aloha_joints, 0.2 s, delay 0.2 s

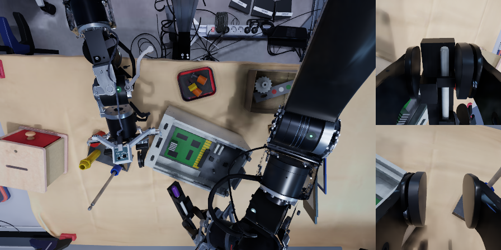R joints -1 9 -12 103 -3 -8 -24, 394 -143 143, 98 4 -19, 7 -98 20, 32. L joints -64 -4 30 38 -74 32 57, 531 5 174, 45 -56 -70, 29 -65 70, 29. Camera 148 1 553, 32 -1 -95, -1 100 -2
[-1.119, -0.063, 0.528, 0.670, -1.296, 0.563, 0.991, 0.33, -0.010, 0.156, -0.213, 1.804, -0.060, -0.145, -0.413, 0.35]

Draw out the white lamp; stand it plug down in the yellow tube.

[-1.119, -0.063, 0.528, 0.670, -1.296, 0.563, 0.991, 0.00, 0.249, 0.024, -0.572, 1.967, -0.430, -0.088, -1.101, 0.30]
